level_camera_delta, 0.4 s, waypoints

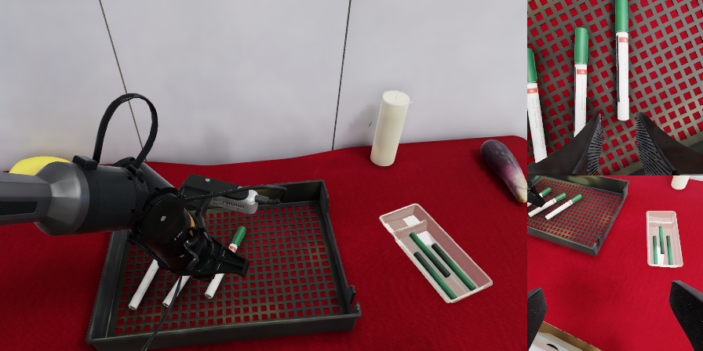R 250 321 147, -44 64 63, 86 9 50, 100. L -102 493 335, 10 95 30, 94 1 -34, 27. Camera 570, -2 69 73, 100 3 0

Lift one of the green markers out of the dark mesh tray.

L509565504501501500499
